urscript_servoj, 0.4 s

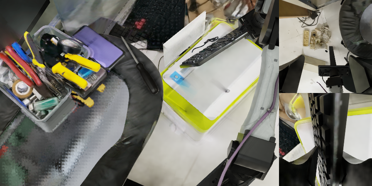R joints -58 159 110 -18 0 41, 311 -754 229, 21 -32 -92, -96 10 -26, 34. L joints 12 86 110 -87 5 11, 276 361 702, 46 1 -89, 1 -100 0, 87. Camera 36 -37 1215, 31 -26 -92, -64 -77 0
servoj([-1.0070, 2.7828, 1.9204, -0.3116, -0.0052, 0.7172]) # right
rq_move(156) # right
servoj([0.2107, 1.5021, 1.9144, -1.5141, 0.0927, 0.1878]) # left
rq_move(0) # left

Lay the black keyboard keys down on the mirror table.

servoj([-0.9754, 2.7120, 1.8798, -0.2946, -0.0287, 0.7197]) # right
rq_move(162) # right
